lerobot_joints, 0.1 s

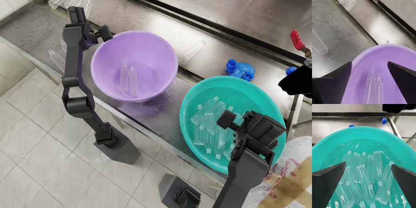R joints -1 70 74 -43 -1 -1, 358 -232 290, 77 0 -64, 0 -100 0, 86. L joints 44 97 99 -48 4 -15, 340 541 277, 55 43 -72, 77 -59 23, 70. Camera 21 -53 840, 34 23 -91, 59 -81 1
{"right_j1.pos": -0.6, "right_j2.pos": 70.5, "right_j3.pos": 74.5, "right_j4.pos": -43.3, "right_j5.pos": -0.8, "right_j6.pos": -0.7, "right_grip.pos": 100, "left_j1.pos": 44.3, "left_j2.pos": 96.7, "left_j3.pos": 98.9, "left_j4.pos": -47.9, "left_j5.pos": 4.1, "left_j6.pos": -15.3, "left_grip.pos": 81}

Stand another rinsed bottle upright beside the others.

{"right_j1.pos": -0.6, "right_j2.pos": 70.5, "right_j3.pos": 74.5, "right_j4.pos": -43.3, "right_j5.pos": -0.8, "right_j6.pos": -0.7, "right_grip.pos": 100, "left_j1.pos": 43.1, "left_j2.pos": 98.1, "left_j3.pos": 99.1, "left_j4.pos": -49.3, "left_j5.pos": 4.2, "left_j6.pos": -15.8, "left_grip.pos": 81}
